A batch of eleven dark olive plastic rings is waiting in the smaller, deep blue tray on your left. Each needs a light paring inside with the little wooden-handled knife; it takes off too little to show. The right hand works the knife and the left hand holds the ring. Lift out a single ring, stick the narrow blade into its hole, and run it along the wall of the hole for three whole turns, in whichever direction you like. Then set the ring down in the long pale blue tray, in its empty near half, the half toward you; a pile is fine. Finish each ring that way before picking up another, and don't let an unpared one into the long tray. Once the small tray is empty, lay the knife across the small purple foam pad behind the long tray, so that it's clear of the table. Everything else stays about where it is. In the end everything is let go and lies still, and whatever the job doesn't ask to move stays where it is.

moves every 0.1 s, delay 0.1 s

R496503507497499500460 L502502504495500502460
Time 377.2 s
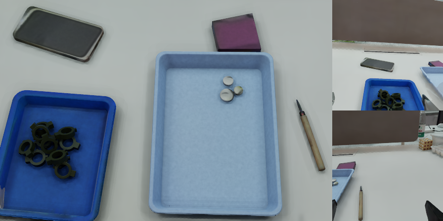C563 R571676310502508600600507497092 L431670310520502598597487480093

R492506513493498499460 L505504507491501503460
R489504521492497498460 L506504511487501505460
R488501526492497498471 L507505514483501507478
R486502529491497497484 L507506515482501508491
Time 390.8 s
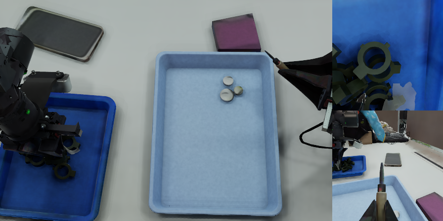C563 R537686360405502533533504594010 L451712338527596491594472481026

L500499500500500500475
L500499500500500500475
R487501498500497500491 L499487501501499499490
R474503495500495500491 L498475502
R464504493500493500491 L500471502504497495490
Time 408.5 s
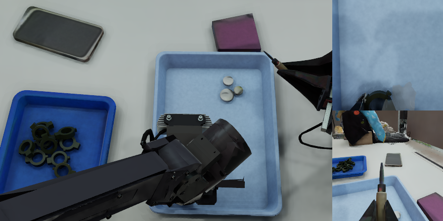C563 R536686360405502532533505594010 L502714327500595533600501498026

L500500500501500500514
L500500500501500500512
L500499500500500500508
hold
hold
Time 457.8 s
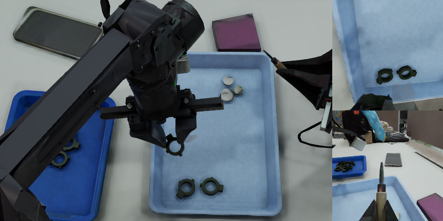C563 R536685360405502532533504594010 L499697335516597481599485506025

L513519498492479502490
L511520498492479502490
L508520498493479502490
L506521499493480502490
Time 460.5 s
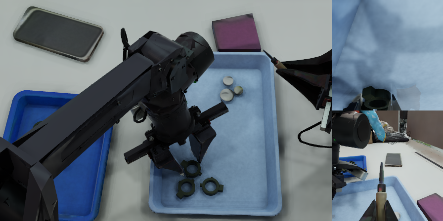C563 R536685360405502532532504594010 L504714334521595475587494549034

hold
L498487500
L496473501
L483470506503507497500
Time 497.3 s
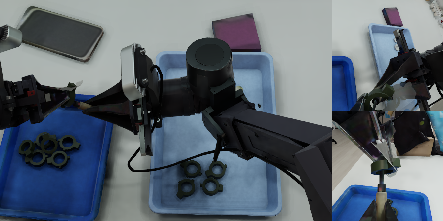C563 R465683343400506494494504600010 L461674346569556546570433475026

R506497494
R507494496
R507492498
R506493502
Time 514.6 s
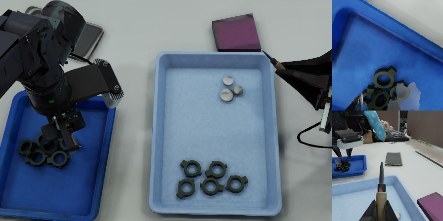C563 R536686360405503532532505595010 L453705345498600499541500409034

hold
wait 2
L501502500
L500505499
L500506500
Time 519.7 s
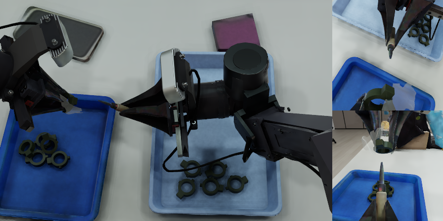C563 R477689345400505494494503600010 L460680345563577507534480408026

R491499500499500499491 L504488499501500494490
R492499500 L504489500501500494490
R493499500 L503490500501500494490
R493498500 L503490500501500495490
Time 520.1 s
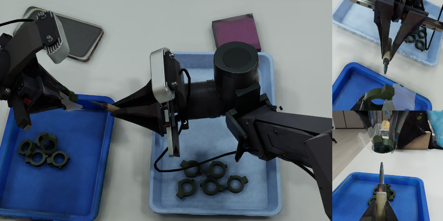C563 R474688344400506493494504600010 L461678345567574507533479408026

R493497500 L503489500502500495490
R495498501 L503490499502501495490
R498499501 L503492500501501496490
L503494499
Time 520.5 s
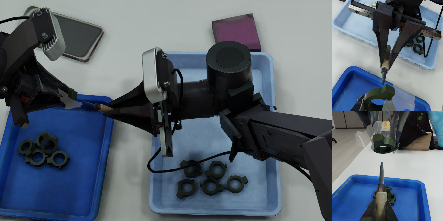C563 R471687344400506493493504600010 L461676345570571508532479408026

L502495499
L502495499
L502495499
L502496500
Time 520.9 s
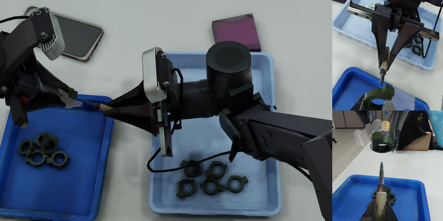C563 R471687344400506493494504600010 L462675345570571508532478408026

L501497500
hold
hold
hold
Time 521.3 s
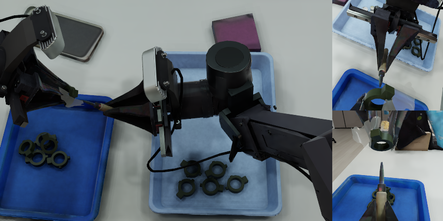C563 R471687344400506494494504600010 L462675345571570508531478408026

R497496500
R494492499
R491489498
R488487498
R488490499
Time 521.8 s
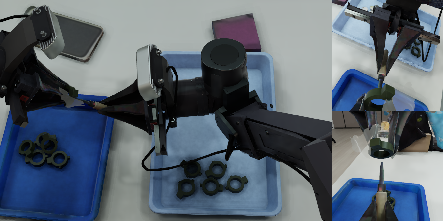C563 R469685344400506494494504600010 L462675345571570507531478408026

R488494499
R490500499
R492504500
R497505497
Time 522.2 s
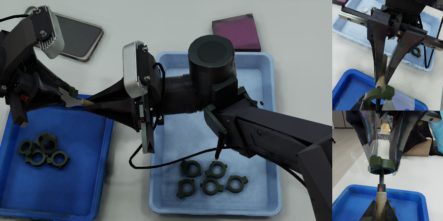C563 R465682344400506494494503600010 L462675345571570508531478408026

R501504494
R503501492
R505497492
R506494495
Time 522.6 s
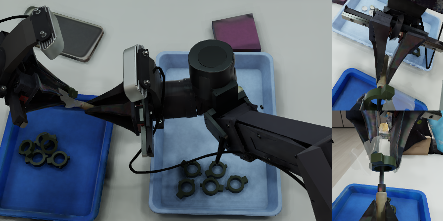C563 R465683343400507495496503600010 L462675344571570507531478408026

R506492498
R506493501
R505495504
R502496506
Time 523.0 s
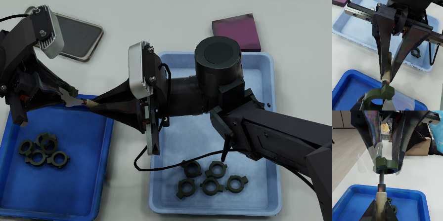C563 R468681343400507495495504600010 L462674345572569508531478408026

R500497507
R498502507
R497506508 L499503499
R495508507 L499503499
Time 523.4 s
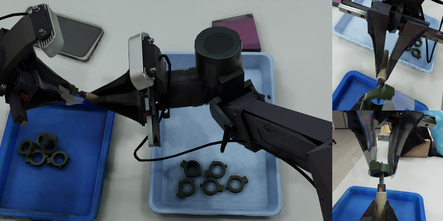C563 R467679345400506493494504600010 L462674345572569508531479407026

R494510505 L499502499
R494511502 L500501498
R494511498 L501501499
R495509495
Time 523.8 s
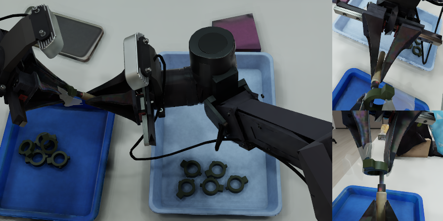C563 R465681346400506493493503600010 L461674345571570508532479408026

R496509493
R499505492
R501502490
R503498491
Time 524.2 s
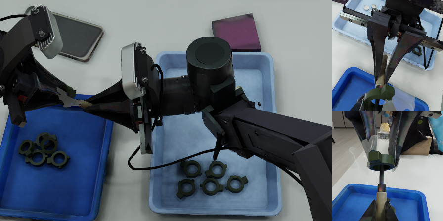C563 R465684344400506495495503600010 L461675345571570508532478408026

R505495492
R505493494
R506492497
R506493500
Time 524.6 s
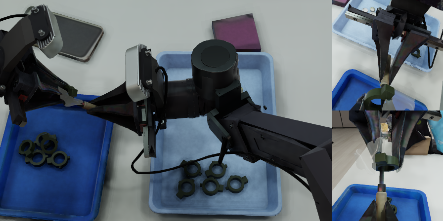C563 R466682342400507496496504600010 L462674345572569508531478408026

R505494504
R503496506
R501497507
R498502507 L498502500
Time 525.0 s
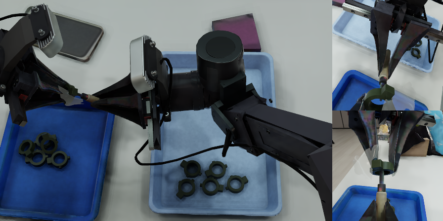C563 R468680344400507495495504600010 L462674345572569508531478407026

R496505508 L498502499
R495507507 L499502498
R494509505 L500501498
R494510501
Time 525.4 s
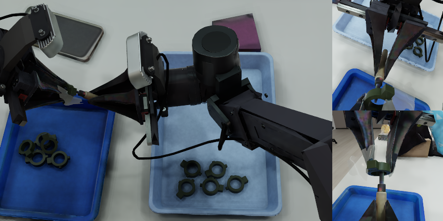C563 R466681346400506493493504600010 L461675345571570509532479408026

R494509499
R495508495
R496508492
R499505491
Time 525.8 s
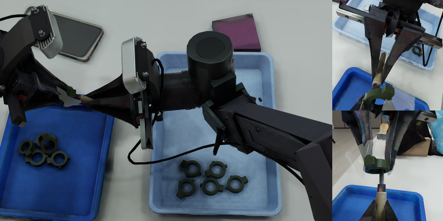C563 R465683345400506494494503600010 L461675345571570508532478408026

R501501491 L501498500
R503497491 L501498501
R504494492 L501499501
R505492495
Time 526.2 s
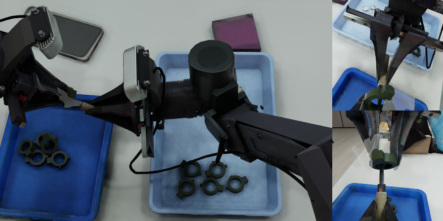C563 R466684343400507496496504600010 L462675345571570507532477408026

R506491497
R506493501
R505495504
R503496506
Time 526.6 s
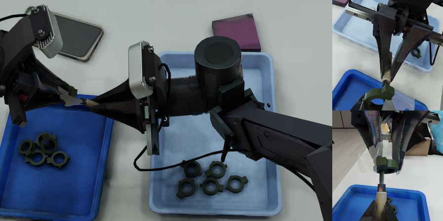C563 R467681343400507495496504600010 L462674345572569508531478408026

R501498507
R498501507
R496504508 L499502499
R495506507 L499501499
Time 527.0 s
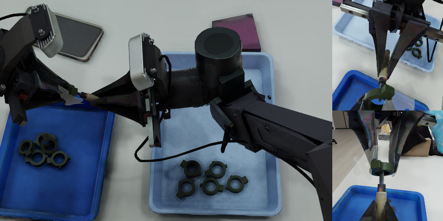C563 R467680345400506493493504600010 L462674345572569509531479407026

R494508505
R494509502
R494510499
R495508495
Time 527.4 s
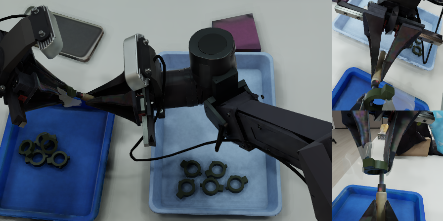C563 R465682346400506493493504600010 L461675345571570508532478408026

R496508492 L501498500
R499505491 L501498500
R501501491 L501498501
R503497492 L501498501
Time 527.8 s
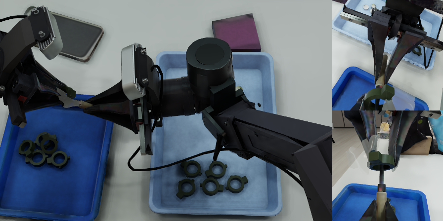C563 R465684344400507495495504600010 L461675345571570508532478408026

R504494492 L501499501
R506492494
R506491497
R506493501
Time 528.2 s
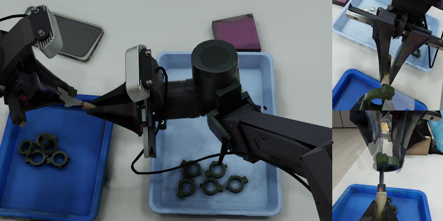C563 R466682342400507496496504600010 L462674345572569508531478408026

R505495504
R503496505
R500498506
R500499504
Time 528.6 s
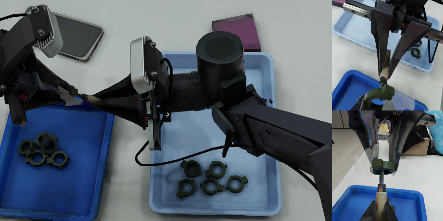C563 R468680344400507495495504600010 L462674345572569508531478407026

R500500503 L499502499
R500500502
hold
R501500502
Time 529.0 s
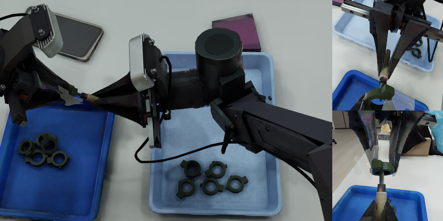C563 R468680344400507494494505600010 L462674345572569508531479407026

R501500502
hold
hold
hold
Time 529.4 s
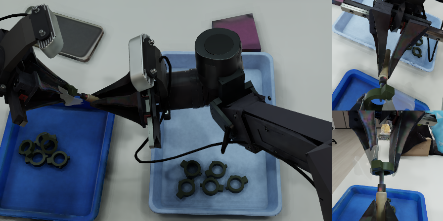C563 R468680344400507493494505600010 L462674345571570508531479407026

hold
R497504499
R495509497
R503514499
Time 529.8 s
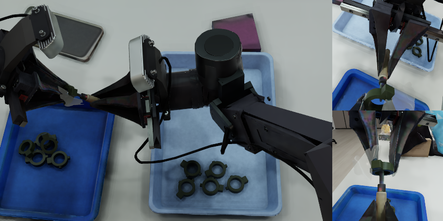C563 R467681344400506493493504600010 L462675345571570508532479408026

R510517500 L501498500
R522518501 L508500499500497502490
R532517503498502499491 L514504496498494504490
R524511501 L512502498499495504490
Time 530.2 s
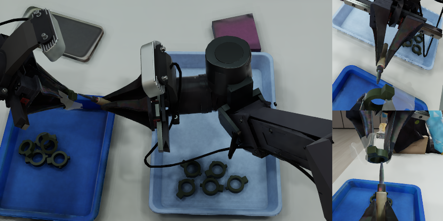C563 R473685346400506496496503600010 L462676344569572508534477409026

R524504501499502500491 L512503498498493505490
R528499500499503501491 L515506496497491507490
R534499502499505501491 L517507495497489508490
R537499505499506500491 L520506495497489507490
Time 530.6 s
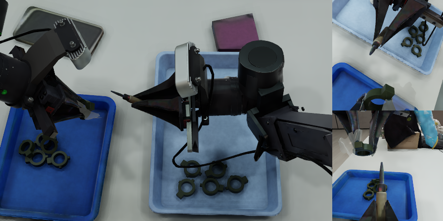C563 R484687348400505502502503600010 L468679341561578509544476413026

R536499504499505500491 L519506496497489508490
R534500503498504500491 L518506496496489508490
R534501503498505500491 L518507495496489508490
R535501503498505501491 L518508495496488508490
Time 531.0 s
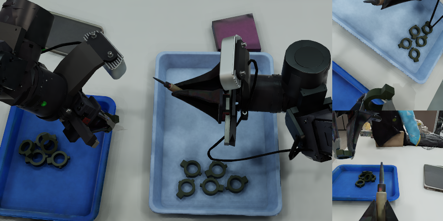C563 R498686352401504511511502599010 L476683337551586511557476421026

R534500503498505501491 L518508496497489507490
R534500503498505500491 L519509496496489508490
R535500504498505500491 L519509496496489508490
R534501503498505501491 L519508495496489508490
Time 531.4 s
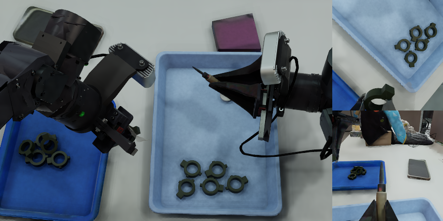C563 R512686355402504520520502598010 L483686334540591511568478430026

R534502503498505501491 L518508494496488508490
R534501504498505501491 L518509494496488509490
R533502504497505500491 L518509494495489508490
R532503503497505500491 L521512492494487510490
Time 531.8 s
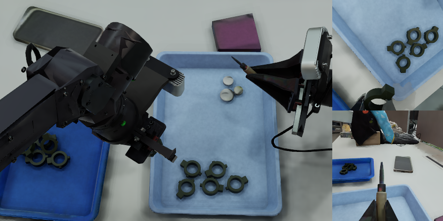C563 R526685359404502528528502596010 L490690331528596509579483441026

R531503502497505501491 L524514490494485512490
R517502499498502501491 L523520489493484513490
R504503497 L519523490493484513490
R496505496496498501491 L509516496496489508490
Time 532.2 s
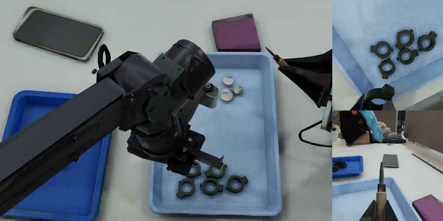C563 R537684361406502534534501594010 L500697327512599503589490456026

R497505497496499501491 L504515498497490507490
R498505497496499500491 L504516501497490507490
R498506497497499500491 L503520500496491508490
R498505497 L502514498497494506490
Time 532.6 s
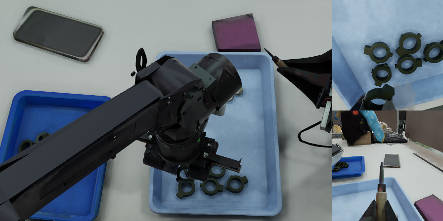C563 R536685361406502533533503594010 L502704325502600497595497468026

R499502498 L501509500500497503490
L501508502
L501510503
L501510503501499501490
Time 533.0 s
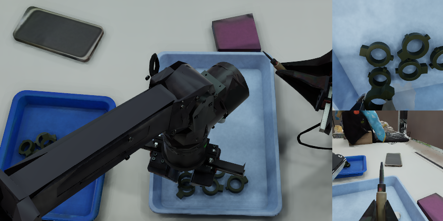C563 R536686360405502533533504594010 L502708324499600495596500472026

L501509503
L501509503
L501509503
L500508503
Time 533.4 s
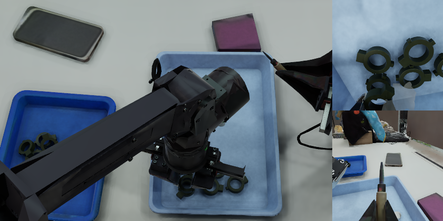C563 R536686360405502533533504594010 L502711325498600494596500472026

L500504503
L501502503
L501501503
L500501503
L500501503
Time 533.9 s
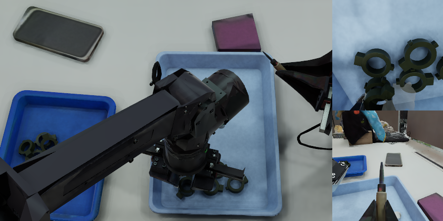C563 R536686360405502533533504594010 L502712325498600494596500472026

L501501502
hold
hold
hold
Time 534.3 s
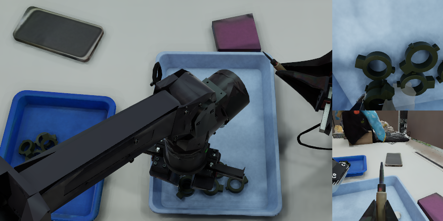C563 R536686360405502533533504594010 L502712325498600495596501472026

hold
L500500500500499500516
L500500500500499500516
L500500500500500500513
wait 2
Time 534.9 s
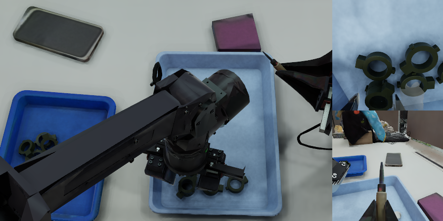C563 R536686360405502533533504594010 L502712325498600495596501473041

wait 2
L499487500
L498475501
L485473504503496502500
L471477507506491505500
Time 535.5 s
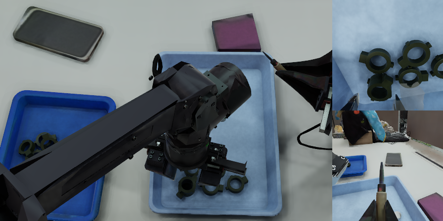C563 R536686360405502533533504594010 L502707326498600496596501473041

L470482509506490505500
L468490512507490505500
L464497512507490505500
L466498513507490504500
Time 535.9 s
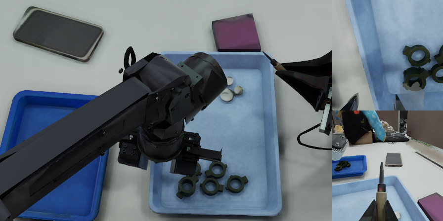C563 R536686360405502533533504594010 L490703329491600503598509485041

L468498513508490504500
L466498514509489504500
L467498513509490504500
L467498514509490504500
